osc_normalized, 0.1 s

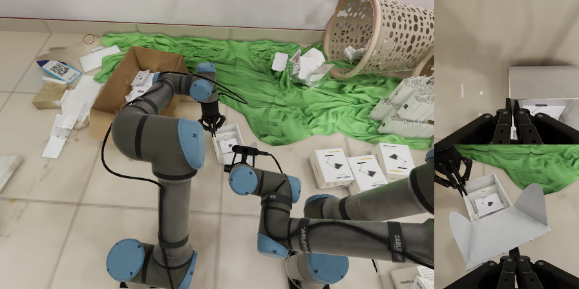R 333 -65 167, 55 -10 -83, -18 -98 0, 1. L 555 50 72, -39 -10 -92, 24 -97 0, 5. Camera -105 25 1048, 53 1 -85, 1 -100 0

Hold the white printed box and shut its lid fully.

[0.024, 0.005, 0.028, 0.000, 0.000, 0.000, 1.00, 0.000, 0.000, 0.000, 0.000, 0.000, 0.000, 1.00]
